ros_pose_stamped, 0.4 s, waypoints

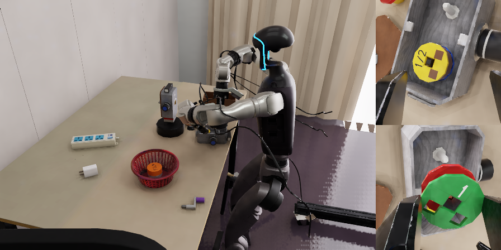R 217 -18 119, -5 29 -96, -30 91 29, 39. L 252 69 93, -22 -62 -75, -54 72 -44, 56. Camera -97 1120 756, 32 -80 -51, -93 -37 0
right_pose: {position: {x: 0.2166, y: -0.0181, z: 0.1185}, orientation: {x: 0.155, y: -0.977, z: -0.149, w: 0.003}}
right_gripper: {position: 0.0386}
left_pose: {position: {x: 0.2520, y: 0.0687, z: 0.0934}, orientation: {x: 0.233, y: -0.905, z: 0.294, w: 0.200}}
left_gripper: {position: 0.0560}

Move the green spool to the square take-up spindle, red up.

right_pose: {position: {x: 0.2207, y: -0.0284, z: 0.1453}, orientation: {x: 0.128, y: -0.939, z: -0.319, w: 0.001}}
right_gripper: {position: 0.0000}
left_pose: {position: {x: 0.2461, y: 0.0296, z: 0.1166}, orientation: {x: 0.273, y: -0.820, z: 0.407, w: 0.296}}
left_gripper: {position: 0.0551}
